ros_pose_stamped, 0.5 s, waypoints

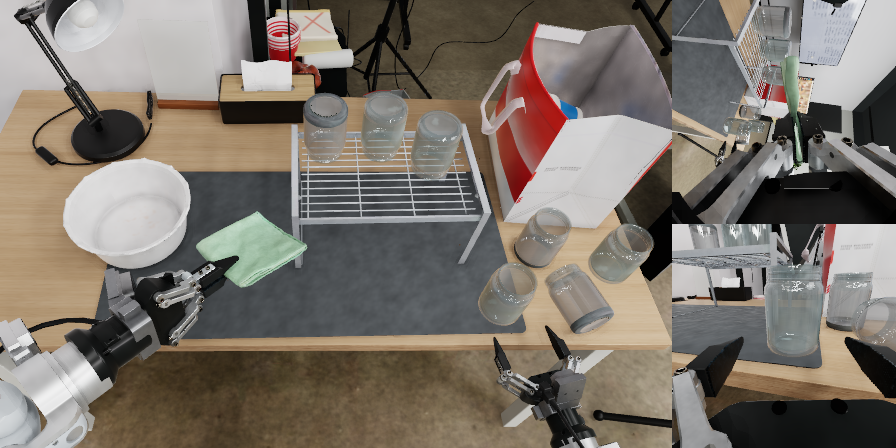R 498 -359 44, 98 20 0, 20 -98 -1, 100. L 477 102 326, 70 -70 -15, 23 1 97, 6. Camera 153 14 857, 58 -6 -81, -5 -100 4
right_pose: {position: {x: 0.4980, y: -0.3591, z: 0.0436}, orientation: {x: -0.704, y: -0.066, z: -0.704, w: 0.074}}
right_gripper: {position: 0.1002}
left_pose: {position: {x: 0.4771, y: 0.1023, z: 0.3260}, orientation: {x: 0.674, y: 0.348, z: 0.195, w: 0.621}}
left_gripper: {position: 0.0062}

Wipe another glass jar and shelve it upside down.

right_pose: {position: {x: 0.4996, y: -0.3625, z: 0.0390}, orientation: {x: -0.707, y: -0.071, z: -0.700, w: 0.073}}
right_gripper: {position: 0.1012}
left_pose: {position: {x: 0.4771, y: 0.1022, z: 0.3261}, orientation: {x: 0.675, y: 0.348, z: 0.195, w: 0.621}}
left_gripper: {position: 0.0000}
